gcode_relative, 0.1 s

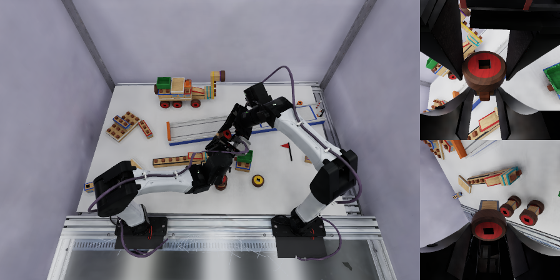R 293 -29 223, 23 58 -78, -29 -72 -63, 51. L 282 -3 197, 96 -23 -17, -29 -74 -61, 31. Camera -173 15 960, 51 2 -86, 1 -100 -2

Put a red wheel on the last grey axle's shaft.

T1 G91 G1 X-0.4 Y-0.5 Z-0.1 A0.0 B0.0 C0.0 S10.8
T2 G91 G1 X-0.2 Y-0.3 Z-0.8 A-0.4 B-0.1 C-0.4 S0.0
